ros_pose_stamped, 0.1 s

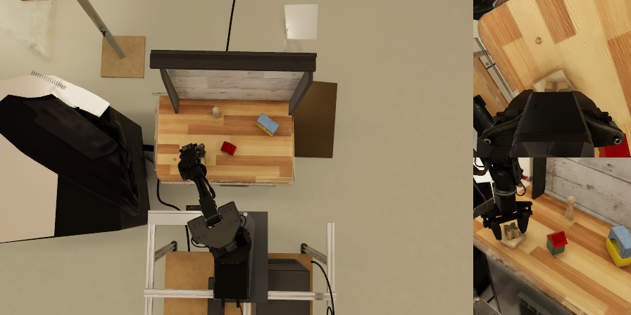R 218 103 37, -2 0 -100, 91 -42 -1, 42. Camera 98 -7 1287, 11 0 -99, 2 -100 0
pose: {position: {x: 0.2182, y: 0.1028, z: 0.0365}, orientation: {x: -0.843, y: -0.538, z: 0.007, w: 0.003}}
gripper: {position: 0.0417}

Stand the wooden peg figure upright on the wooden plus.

pose: {position: {x: 0.2301, y: 0.1012, z: 0.0699}, orientation: {x: -0.846, y: -0.533, z: -0.012, w: 0.007}}
gripper: {position: 0.0424}
